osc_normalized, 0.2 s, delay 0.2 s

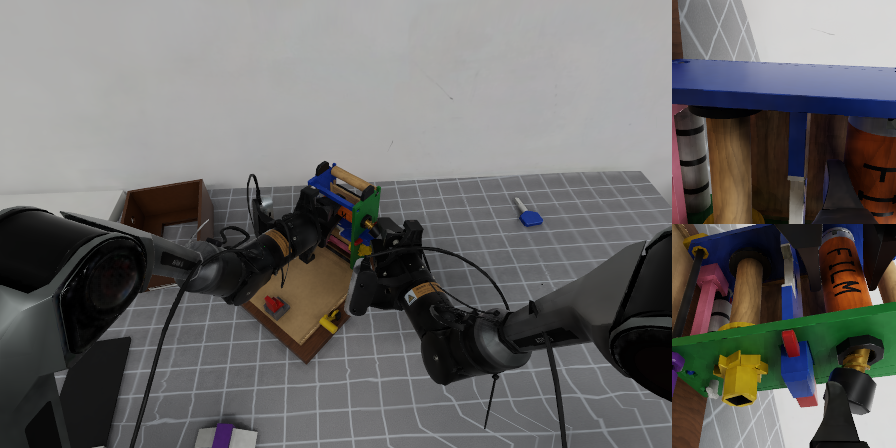R 391 -21 137, 94 29 -15, 22 -21 95, 38. L 455 51 132, 74 -65 -19, 14 -12 98, 28. Camera 11 38 597, 66 2 -75, 0 -100 -3

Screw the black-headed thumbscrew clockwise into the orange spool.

[0.024, 0.010, 0.002, 0.000, 0.000, 0.000, 0.23, 0.000, 0.000, 0.000, 0.000, 0.000, 0.000, 1.00]
